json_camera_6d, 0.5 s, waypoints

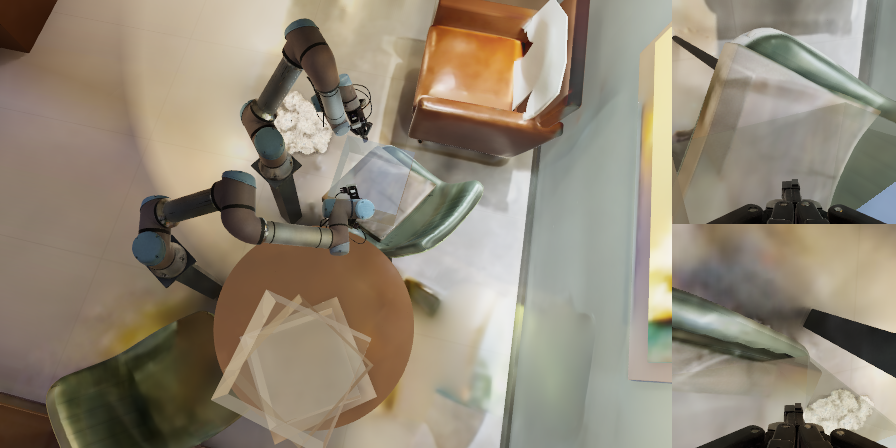R 47 -81 1983, -21 -9 97, -90 -37 -23, 1. L 139 -399 2077, 38 73 57, 79 8 -61, 0. Camera 1799, 0 -30 -95
{"right": {"position": [0.047, -0.081, 1.983], "rotation": [-0.385, 0.923, 0.003, -0.899, -0.374, -0.228], "gripper": 0.001}, "left": {"position": [0.139, -0.399, 2.077], "rotation": [0.489, -0.682, 0.544, 0.787, 0.076, -0.612], "gripper": 0.000}}

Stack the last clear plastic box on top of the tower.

{"right": {"position": [-0.039, -0.146, 1.845], "rotation": [-0.449, 0.833, 0.322, -0.892, -0.401, -0.208], "gripper": 0.000}, "left": {"position": [0.068, -0.455, 1.920], "rotation": [0.563, -0.634, 0.530, 0.756, 0.137, -0.640], "gripper": 0.000}}
